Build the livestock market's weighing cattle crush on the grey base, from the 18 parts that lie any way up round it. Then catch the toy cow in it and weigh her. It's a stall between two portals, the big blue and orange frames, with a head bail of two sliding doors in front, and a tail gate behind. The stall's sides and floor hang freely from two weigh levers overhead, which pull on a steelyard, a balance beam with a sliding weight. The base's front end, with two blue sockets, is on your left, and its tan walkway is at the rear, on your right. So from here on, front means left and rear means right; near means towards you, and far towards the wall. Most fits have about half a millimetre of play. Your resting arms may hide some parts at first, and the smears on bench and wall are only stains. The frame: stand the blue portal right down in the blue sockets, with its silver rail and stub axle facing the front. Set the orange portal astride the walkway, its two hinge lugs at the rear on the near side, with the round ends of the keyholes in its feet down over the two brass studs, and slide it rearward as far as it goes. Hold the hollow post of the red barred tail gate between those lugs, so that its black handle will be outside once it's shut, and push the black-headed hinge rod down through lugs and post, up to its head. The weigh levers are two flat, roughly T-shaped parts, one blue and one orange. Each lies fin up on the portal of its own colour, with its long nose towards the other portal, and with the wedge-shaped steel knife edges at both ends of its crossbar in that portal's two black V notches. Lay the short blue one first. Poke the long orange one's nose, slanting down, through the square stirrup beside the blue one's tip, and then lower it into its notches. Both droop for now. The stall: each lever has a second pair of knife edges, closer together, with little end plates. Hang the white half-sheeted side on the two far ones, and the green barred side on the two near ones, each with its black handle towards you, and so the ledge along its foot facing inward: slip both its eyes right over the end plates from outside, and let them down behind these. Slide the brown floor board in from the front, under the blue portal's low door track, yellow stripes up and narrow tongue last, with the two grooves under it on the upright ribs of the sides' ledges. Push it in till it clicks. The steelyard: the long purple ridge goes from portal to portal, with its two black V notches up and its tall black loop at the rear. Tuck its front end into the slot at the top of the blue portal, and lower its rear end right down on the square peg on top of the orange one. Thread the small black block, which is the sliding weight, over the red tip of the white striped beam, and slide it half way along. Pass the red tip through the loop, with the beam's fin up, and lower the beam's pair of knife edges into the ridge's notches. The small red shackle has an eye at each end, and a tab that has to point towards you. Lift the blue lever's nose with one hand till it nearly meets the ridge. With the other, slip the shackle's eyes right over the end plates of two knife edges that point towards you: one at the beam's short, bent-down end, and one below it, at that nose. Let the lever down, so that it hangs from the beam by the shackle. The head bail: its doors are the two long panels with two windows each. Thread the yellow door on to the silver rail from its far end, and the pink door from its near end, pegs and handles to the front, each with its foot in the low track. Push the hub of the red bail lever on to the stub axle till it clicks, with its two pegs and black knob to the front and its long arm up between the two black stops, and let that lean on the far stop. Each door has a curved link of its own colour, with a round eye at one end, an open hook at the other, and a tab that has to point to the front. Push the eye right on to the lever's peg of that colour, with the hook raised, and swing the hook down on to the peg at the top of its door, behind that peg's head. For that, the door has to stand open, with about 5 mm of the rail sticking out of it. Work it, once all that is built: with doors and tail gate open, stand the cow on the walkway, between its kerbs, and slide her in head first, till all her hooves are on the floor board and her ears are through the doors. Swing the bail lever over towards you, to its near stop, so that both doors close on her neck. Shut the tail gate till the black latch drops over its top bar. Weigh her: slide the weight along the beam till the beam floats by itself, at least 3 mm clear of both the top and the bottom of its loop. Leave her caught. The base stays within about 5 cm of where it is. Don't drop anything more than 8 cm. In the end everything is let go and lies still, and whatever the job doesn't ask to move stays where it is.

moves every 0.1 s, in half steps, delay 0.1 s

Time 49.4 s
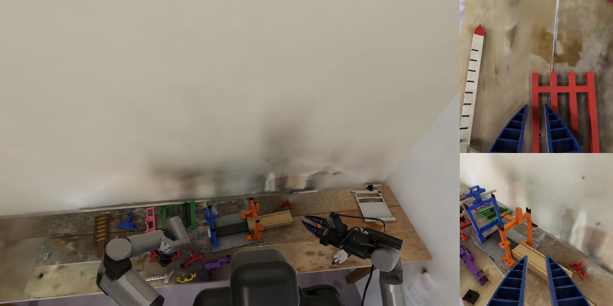C550 R569734356427532561564501576022e619740256 L406799339452588493482499598020e402698309

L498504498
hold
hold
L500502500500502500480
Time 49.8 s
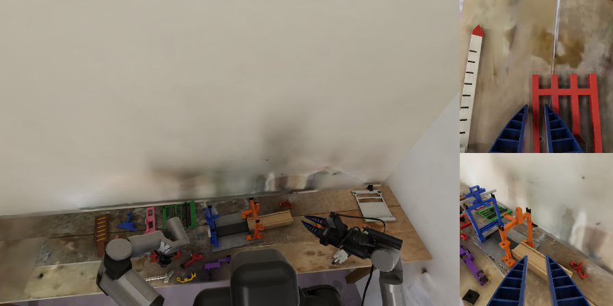C550 R569734356427532561564501576022e619740256 L405800338452587492482499598020e402699309

L500502500500502500480
L500500498500500500493
L500500498500500500493
L500500498500500500493
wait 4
R520508499500506500516
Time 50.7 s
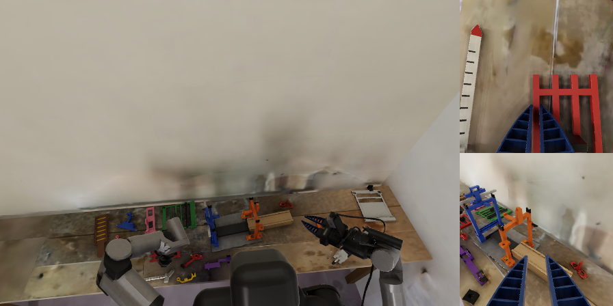C550 R569734356427532561564501576022e619740255 L405800339452587493483498598008e402699308

R538514496498512498516
R573524492494532498508
R599532487494548498500
R611540478494552500500
